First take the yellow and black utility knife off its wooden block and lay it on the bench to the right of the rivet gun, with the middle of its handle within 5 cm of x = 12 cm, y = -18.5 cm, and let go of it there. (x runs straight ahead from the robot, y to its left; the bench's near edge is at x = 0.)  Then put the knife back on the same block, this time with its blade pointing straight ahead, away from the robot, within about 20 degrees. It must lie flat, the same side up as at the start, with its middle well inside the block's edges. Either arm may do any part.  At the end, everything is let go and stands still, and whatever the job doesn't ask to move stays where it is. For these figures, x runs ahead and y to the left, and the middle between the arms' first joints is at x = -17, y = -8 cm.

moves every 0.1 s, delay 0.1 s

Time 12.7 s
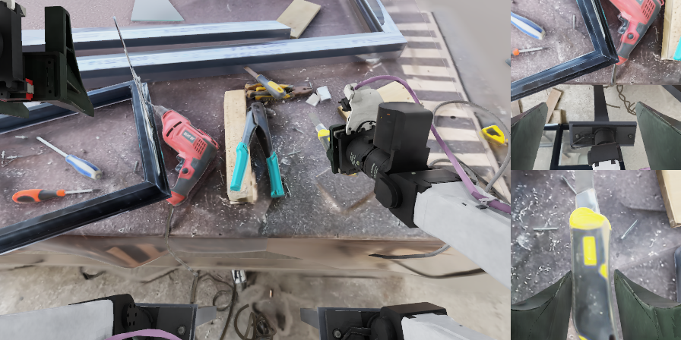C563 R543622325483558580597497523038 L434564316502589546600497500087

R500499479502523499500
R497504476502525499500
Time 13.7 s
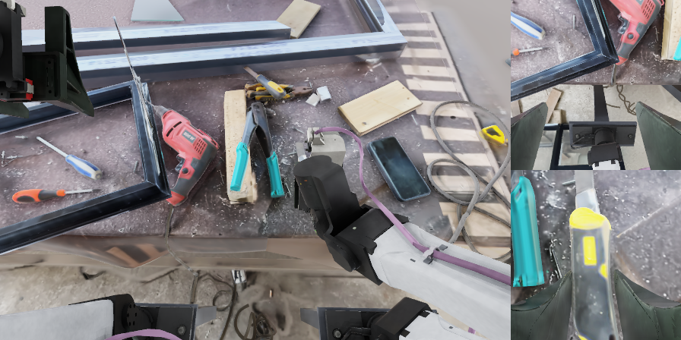C563 R532632310502560580600496500038 L434564316502589546600497500087

R513508501505511498500
R514508500504509498500
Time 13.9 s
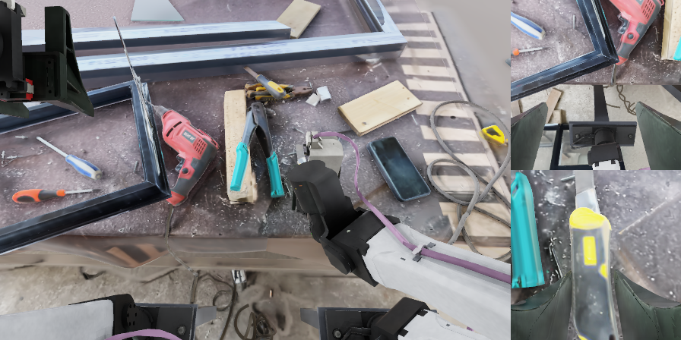C563 R532634310504559581600496498038 L434564316502589546600497500087

R514507500503508498500
R513506500504508497500
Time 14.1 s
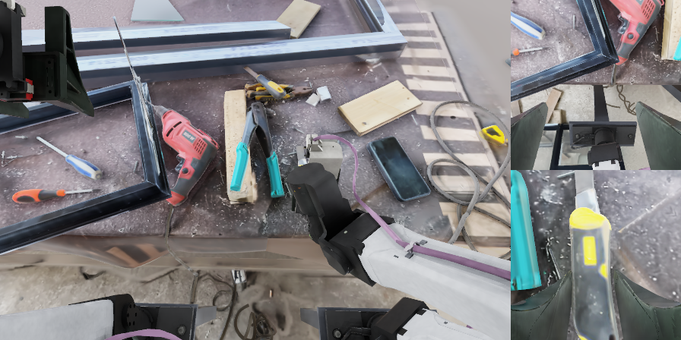C563 R532636310504559581600497497038 L434564316502589546600497500087

R512507501504507497500
R513507500503507497500
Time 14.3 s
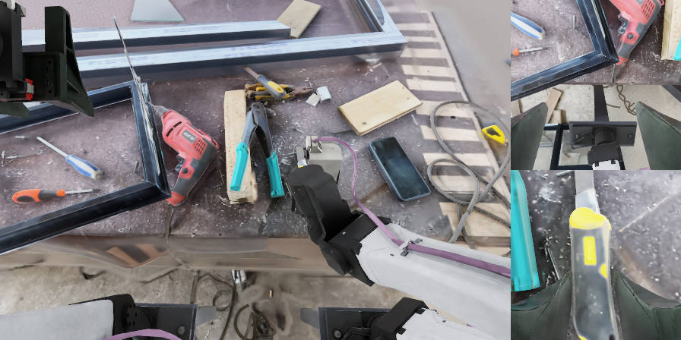C563 R532637310504559581600497497038 L434564316502589546600497500087

R513504499503507497500
R514502498503507497500
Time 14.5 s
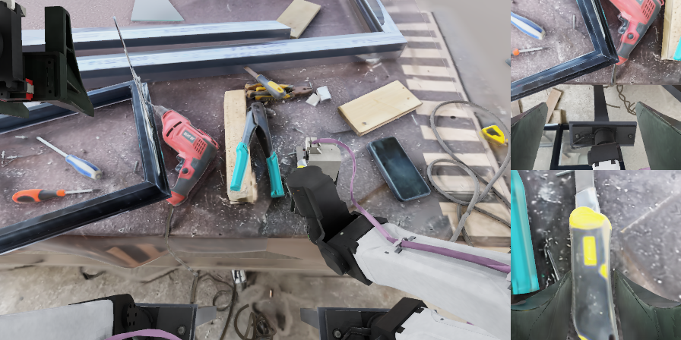C563 R531638311504558581600497497038 L434564316502589546600497500087

R514501498503507497500
R514501498502507497500
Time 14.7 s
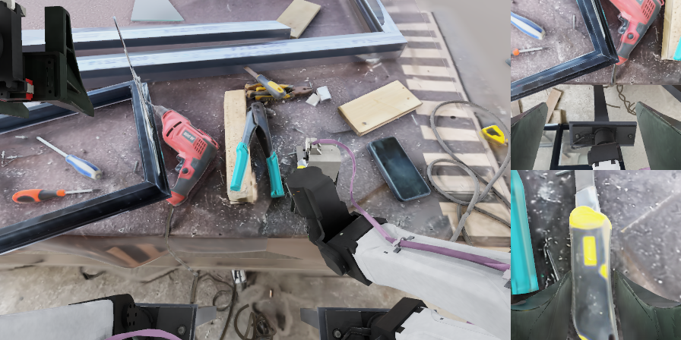C563 R532638311504558581600497497038 L434564316502589546600497500087

R513501499502507497500
R513500499502507497500
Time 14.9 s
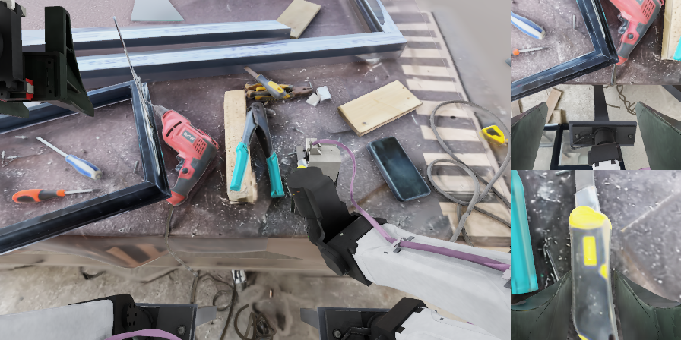C563 R532638310505558581600497496038 L434564316502589546600497500087

R512500499502507497500
R510499500502505497500
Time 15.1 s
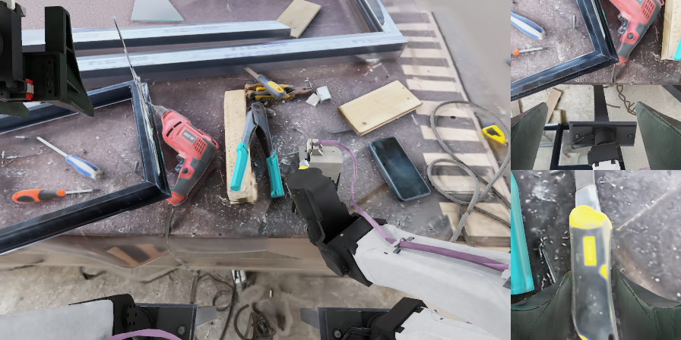C563 R534638310508557581600496493038 L434564316502589546600497500087

R507499500502503498500
R503499500
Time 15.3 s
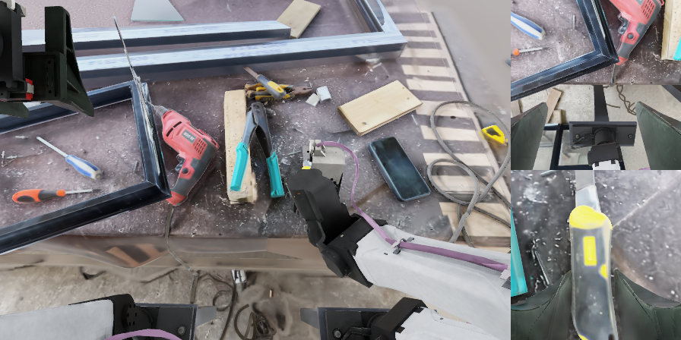C563 R535638310510557582599495491038 L434564316502589546600497500087

hold
hold
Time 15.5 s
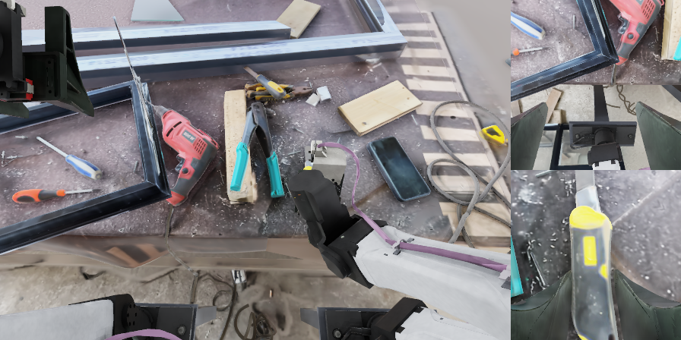C563 R535638310511556582599494490038 L434564316502589546600497500087

hold
hold
